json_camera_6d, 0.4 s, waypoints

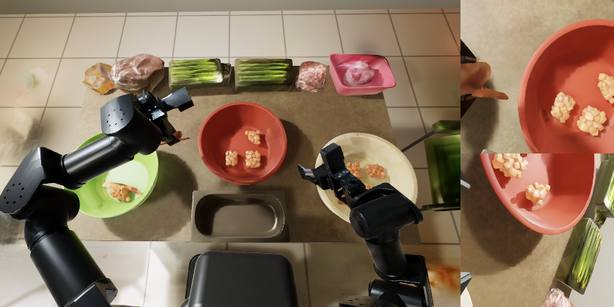R 270 25 839, -28 -40 87, 87 -49 5, 81. L -185 -54 804, 23 28 93, 39 85 -35, 31. Camera 947, -2 -37 -93
{"right": {"position": [0.270, 0.025, 0.839], "rotation": [-0.406, -0.775, -0.484, 0.870, -0.490, 0.054], "gripper": 0.081}, "left": {"position": [-0.185, -0.054, 0.804], "rotation": [0.893, -0.441, -0.089, 0.386, 0.852, -0.353], "gripper": 0.031}}

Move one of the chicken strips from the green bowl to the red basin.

{"right": {"position": [0.375, 0.027, 0.861], "rotation": [-0.687, -0.693, -0.220, 0.675, -0.720, 0.159], "gripper": 0.080}, "left": {"position": [-0.082, -0.077, 0.837], "rotation": [0.843, -0.536, -0.054, 0.491, 0.806, -0.330], "gripper": 0.025}}
